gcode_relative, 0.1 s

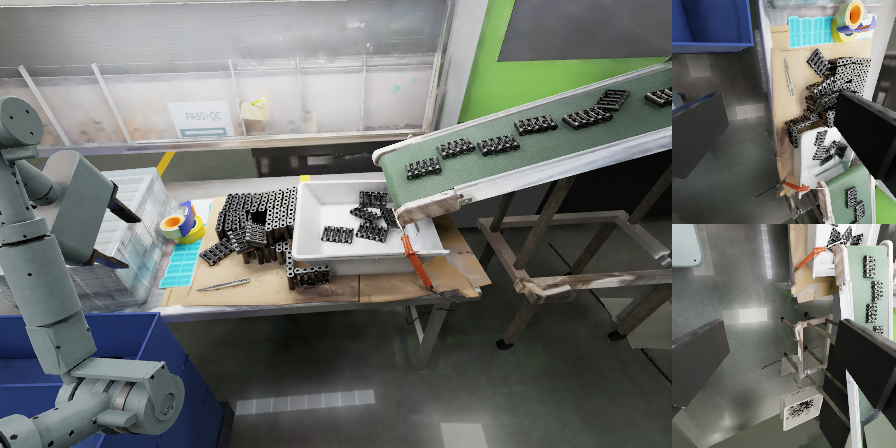R 457 -384 671, 40 -2 -92, 92 0 40, 88. L 650 410 390, 39 -2 -92, 92 1 39, 88. Base. Head 0 42. Camera 215 1 818, 75 1 -66, 0 -100 -1

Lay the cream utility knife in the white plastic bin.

M100 (base) 5.1 0.6 0.2
